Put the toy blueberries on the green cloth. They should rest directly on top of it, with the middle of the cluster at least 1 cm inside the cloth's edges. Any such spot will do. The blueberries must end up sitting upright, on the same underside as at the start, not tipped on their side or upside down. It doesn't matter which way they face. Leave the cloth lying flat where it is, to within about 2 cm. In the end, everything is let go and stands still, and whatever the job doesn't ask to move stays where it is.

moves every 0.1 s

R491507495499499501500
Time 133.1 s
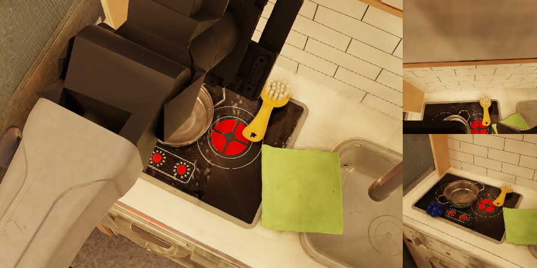C571 R507636323535567566588500452074

R482514490498499501500
R473523483496498502500
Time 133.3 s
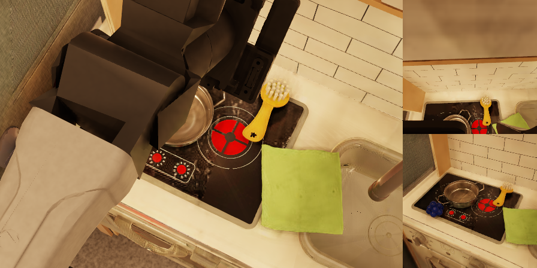C571 R505636322535566567588501453074

R466533479494498503500
R468536479493499503500
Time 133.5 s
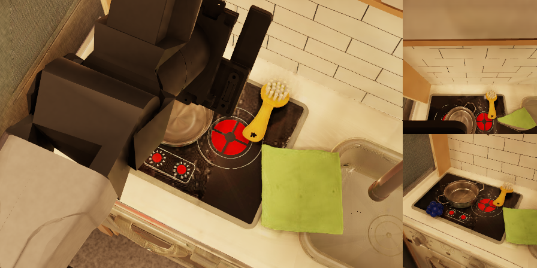C571 R499639319532567567590501457074

R470538478492500503500
R471538478492501503500
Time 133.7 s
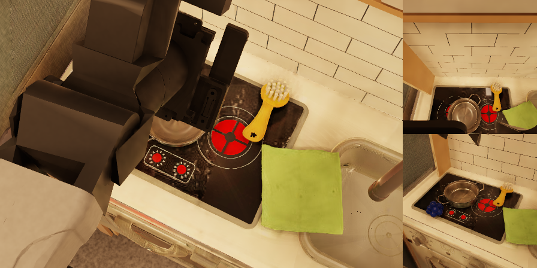C571 R494643317530569566591501458074

R473537478493502503500
R473539477493502503500
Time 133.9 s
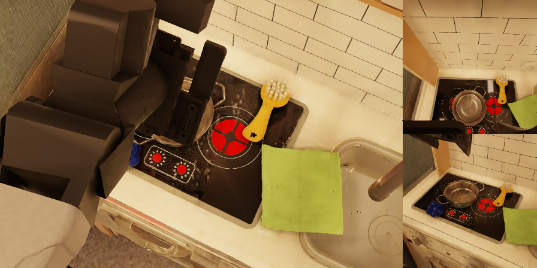C571 R489648314528571565592501460074

R473540477492502502500
R475539479492502502500
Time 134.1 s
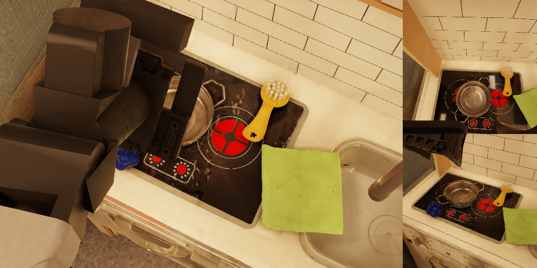C571 R484653311526572564592501461074

R476540480493502502500
R479541481493503502500
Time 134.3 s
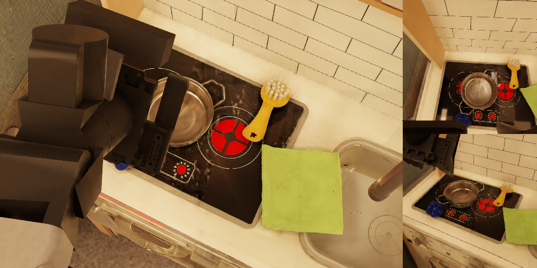C571 R480658309524575562593501463074

R480540482494503501500
R487530487495503501500
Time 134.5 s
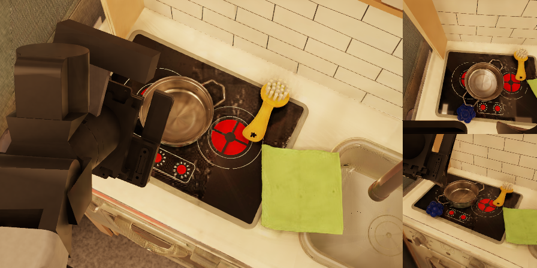C571 R476663306522577560593501464074

R493527492496503500500
R497524495497504500500
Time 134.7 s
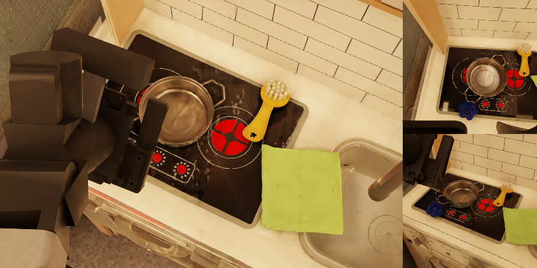C571 R475665306522577560593502463074

R497526496497503500500
R497526495496502500500
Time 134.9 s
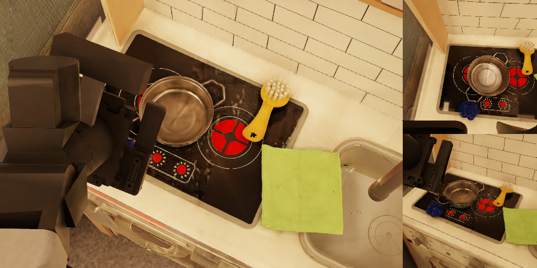C571 R474667306522577559593502463074

R497524495496502499500
R497523495496501499500
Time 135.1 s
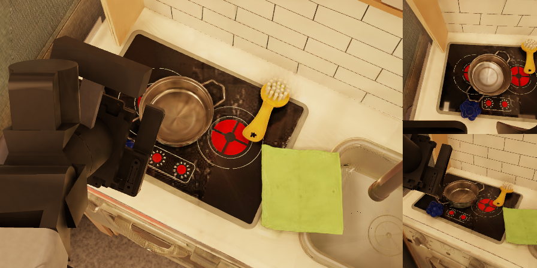C571 R473669306522577559593502463074

R498523495496501499500
R499523494495502500500
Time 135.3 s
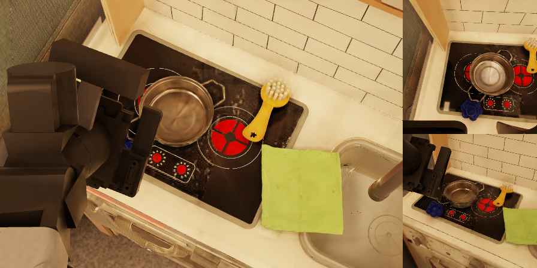C571 R473671306521577559593502463074

R499522494495502500500
R499520494495501499500
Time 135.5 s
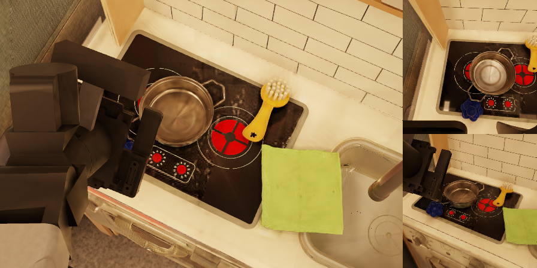C571 R473672306521578559593503463074

R499518493495501499500
R499516493496501499500
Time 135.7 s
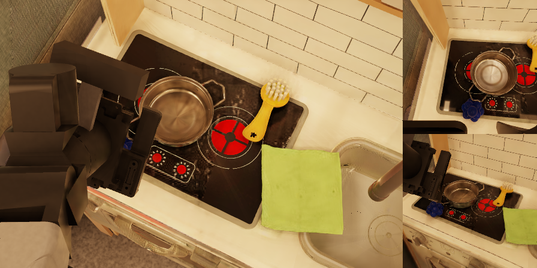C571 R472672306521578559593503463074

R500515492496502499500
R501515492495502499500
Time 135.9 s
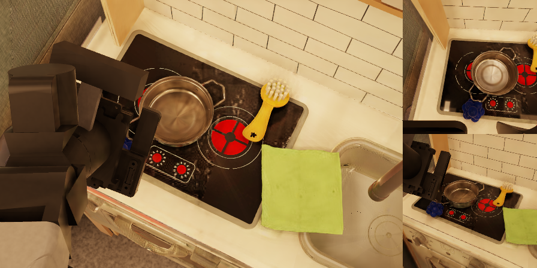C571 R472673306521578559593503463074

R501514492495502499500
R501514492495501499500
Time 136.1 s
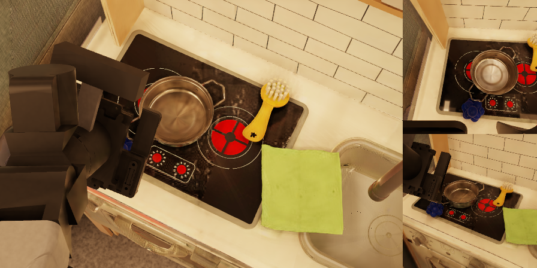C571 R472674306521578558593502463074

R501512492496501499500
R501507495
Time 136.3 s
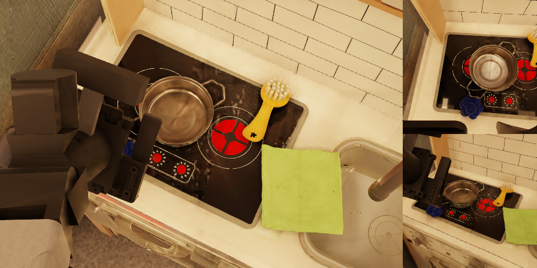C571 R472676305522580556593501463074

R501503498
hold
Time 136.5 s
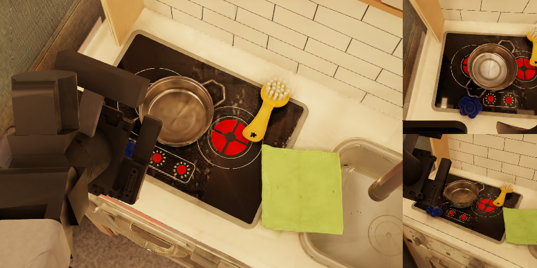C571 R473676304523580556593500462074

hold
hold
R501508504500497500500
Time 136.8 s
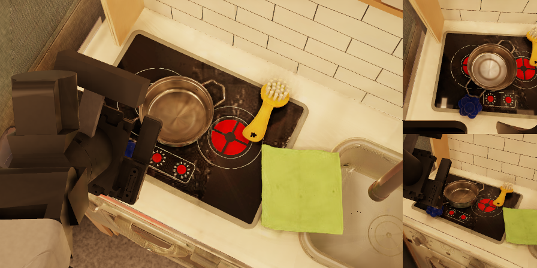C571 R473676305523580556592500462074

R502517507500495500500
R502515507500495500500
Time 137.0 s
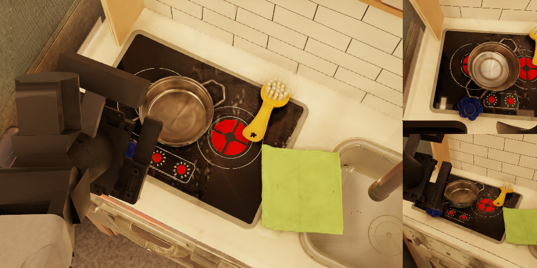C571 R473680305523581555593499463074

R501514508501494501500
R501510512503494501500
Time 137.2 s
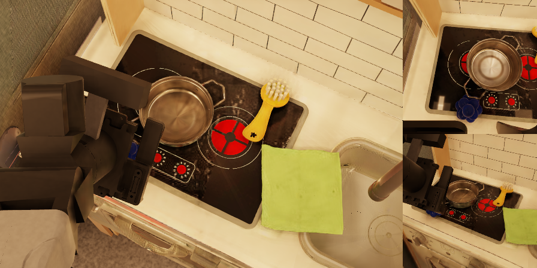C571 R474682305523581555593498463074

R501511512503494501500
R499512510502494501500
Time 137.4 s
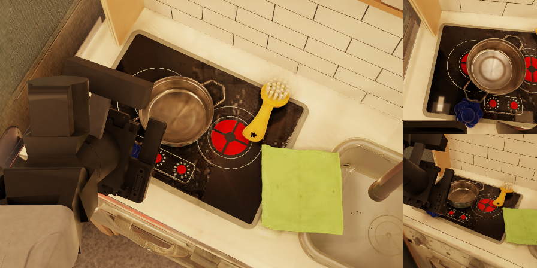C571 R474685306523581555593498464074

R499508510502494502500
R499504509502495502500
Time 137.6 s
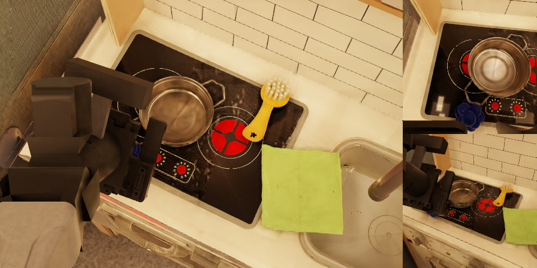C571 R474686307522580555594498465074

R499503508502496502500
R499505507502496502500
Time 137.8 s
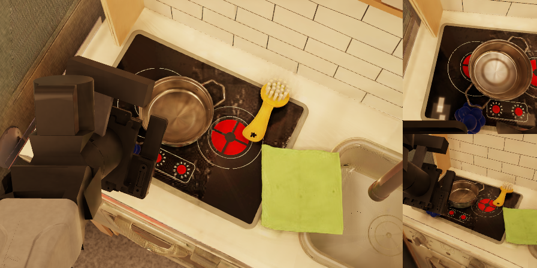C571 R474687308522580556594498466074

R499507505501496502500
R499508504501496502500
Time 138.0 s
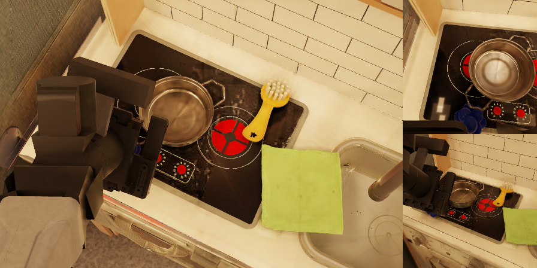C571 R474688308522580556594498466074

R499504504501496501488
R499501504501496501488
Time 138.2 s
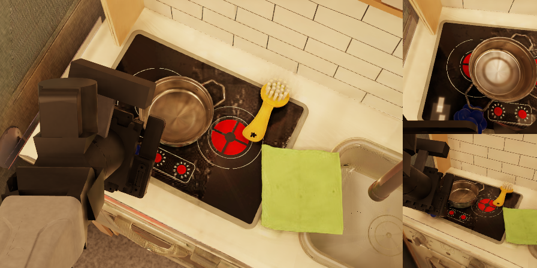C571 R474689308522580556594498466061

R499499504501497501500
R499499503501497502506
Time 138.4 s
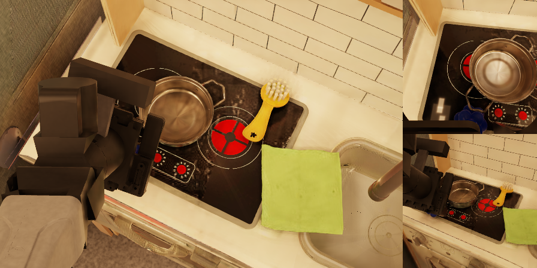C571 R474689309522580557594499466063

R499500502500497502500
R499500502500497502500
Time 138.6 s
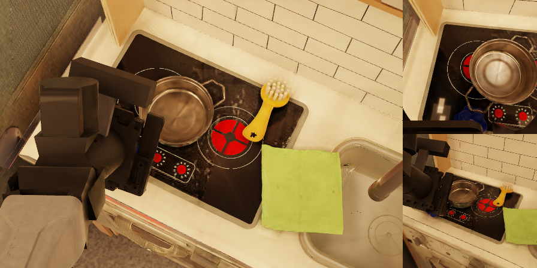C571 R474689309521580557594499466062

R498500501500497501500
R498499502
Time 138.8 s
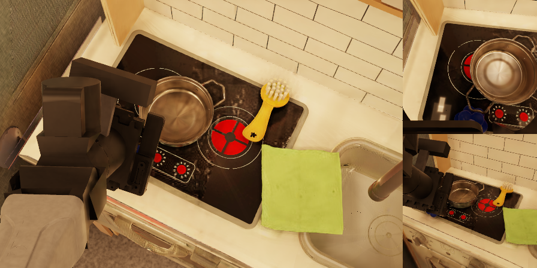C571 R474689309520580557595499468062

R499499501501498501489
R499499501500499500489
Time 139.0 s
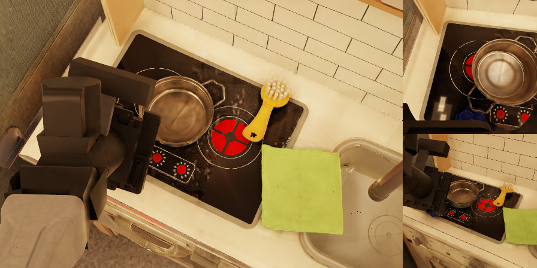C571 R474689309519580557595500469050

hold
R500499500500500500506
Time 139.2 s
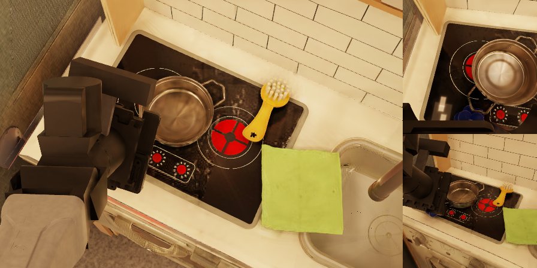C571 R474689309519580557595500469052

hold
hold
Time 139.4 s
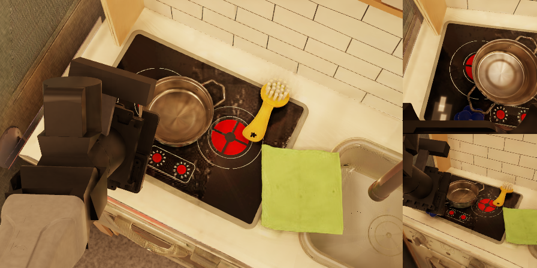C571 R474689309519580557595500469051

hold
hold
R500499500500500500469
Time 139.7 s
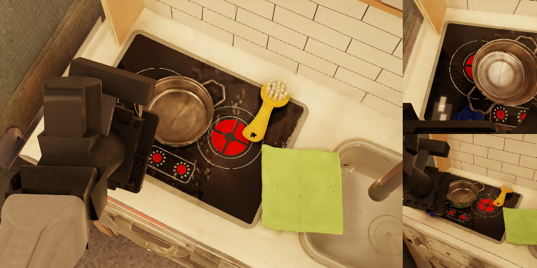C571 R474689309518580557595500469046

R500499500500500500469
R500499500500500500480
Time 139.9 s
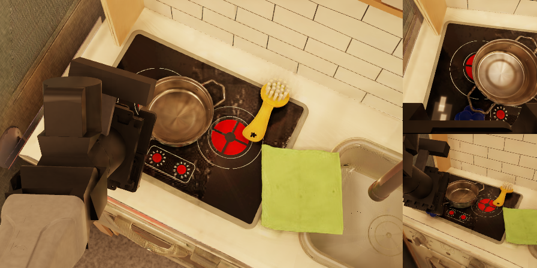C571 R474689309518580557595500469039

R500499500500500500481
R500499500500500500481
R500499500500500500481
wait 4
R498490494
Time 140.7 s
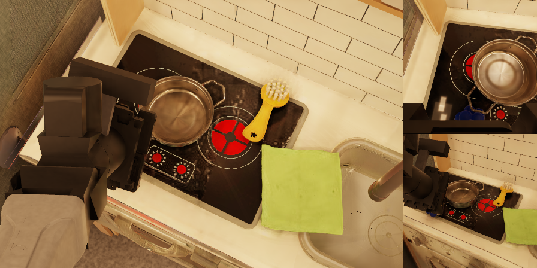C571 R474689309518580557595500469039

R495480487
R508468483500502500490
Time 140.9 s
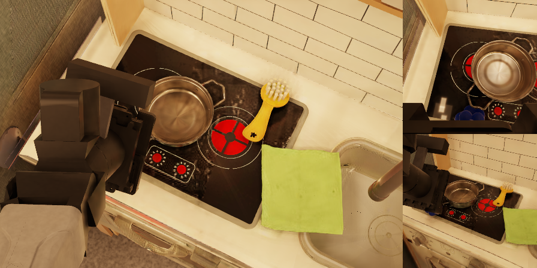C571 R474685308519579559595501469039

R521461481499504500490
R533471482496504500490
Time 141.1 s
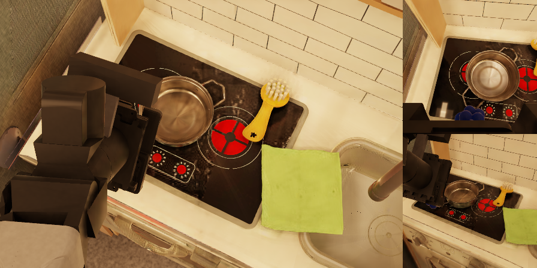C571 R478677307521576561594502465039

R539485482494503500490
R537496483492500501490
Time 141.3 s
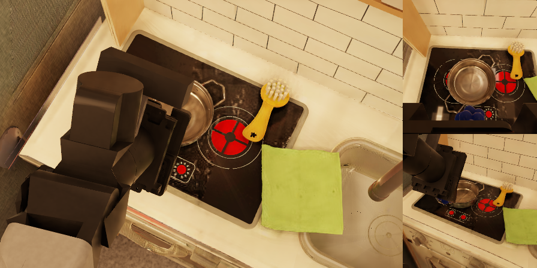C571 R486674305525576560592501460039

R522501487493497502490
R523501493495496502490
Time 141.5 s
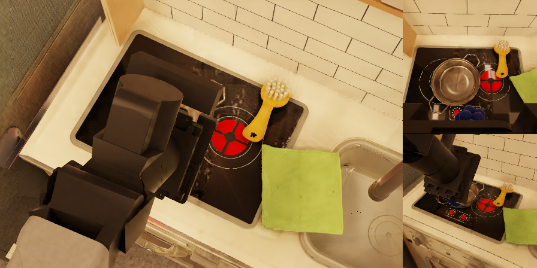C571 R492673303526578557591500459039

R527501496496496502490
R537501497497498502490
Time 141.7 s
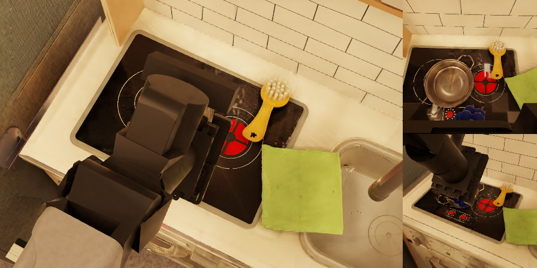C571 R497674303526579555591500458039

R528500498498498501490
R528501501500497501490
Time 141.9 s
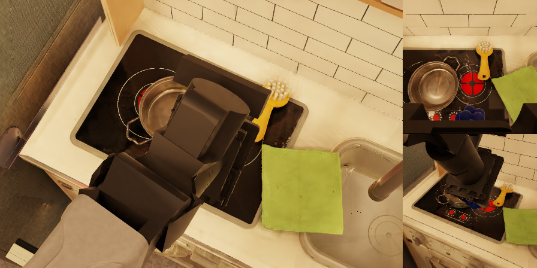C571 R502674301526580554590500457039

R532502503
R541503503501499500490
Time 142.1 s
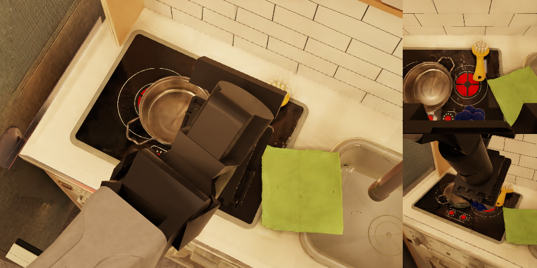C571 R507675300524582552590501456039

R535501505
R533504508503498497490
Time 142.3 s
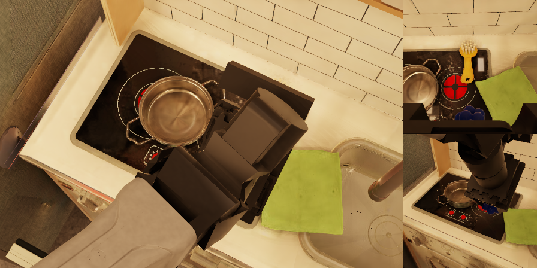C571 R512676300525582551589501455039

R532509509504498497490
R533512507503499497490
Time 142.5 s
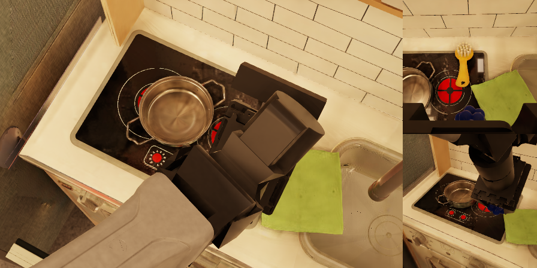C571 R516678300524582551589502455039

R532511506503500497490
R527506508504499496490
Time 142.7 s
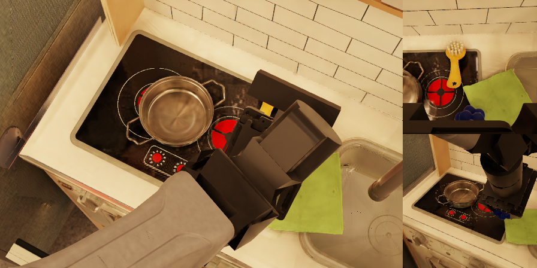C571 R519681299524583551589502455039

R521505510504498496490
R516506510504498496490
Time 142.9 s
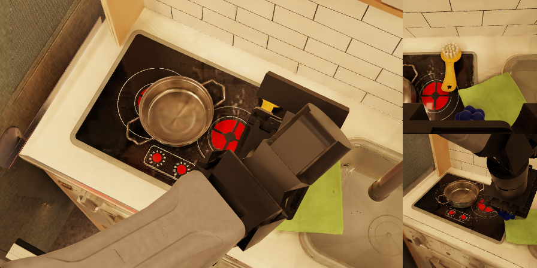C571 R521682300524582552589502455039

R512508509503499497490
R510509507503499497490
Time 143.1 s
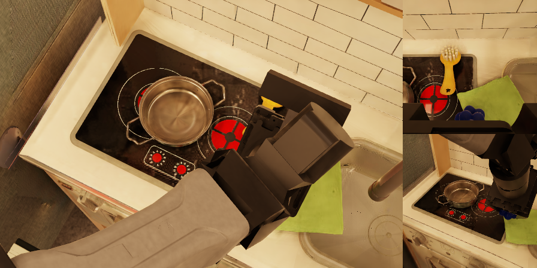C571 R522682301525581553590501456039

R508511504
R506513502
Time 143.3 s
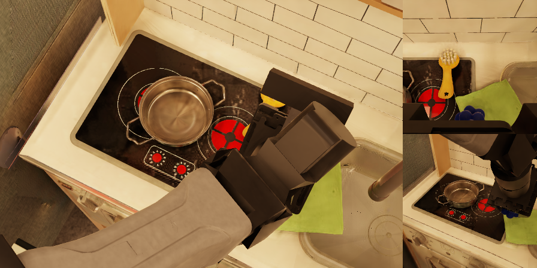C571 R524682302526580554590500456039

R503517500
R500517499
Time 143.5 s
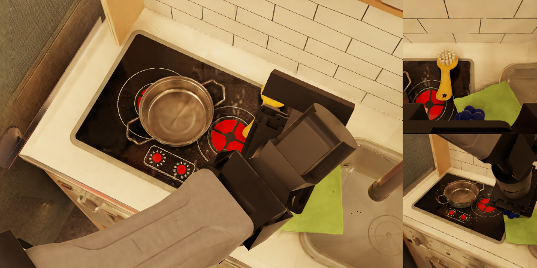C571 R524684302526580554590500456039

R499514499
R500510499
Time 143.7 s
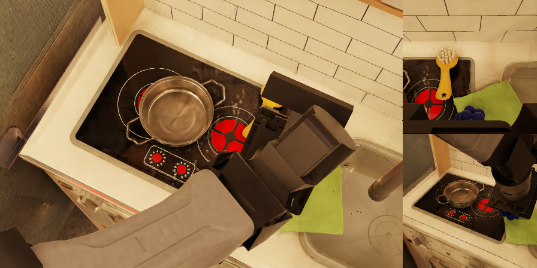C571 R524684302526580554590500456039

R500509499
R499509499
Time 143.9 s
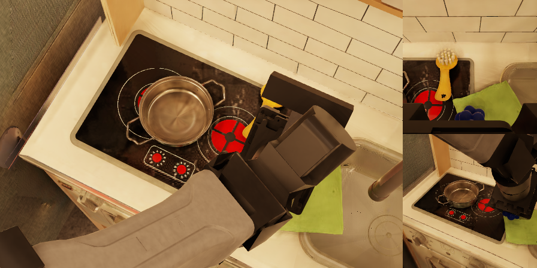C571 R524685302527579555590500456039

R499509499
R499506499
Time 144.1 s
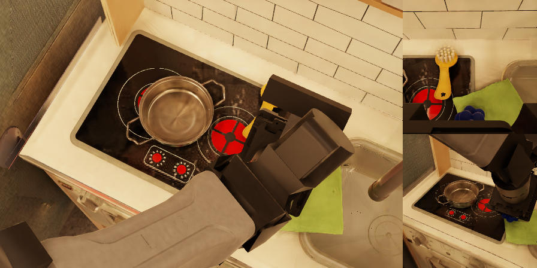C571 R524686302526580554590501456039

R501502500
hold
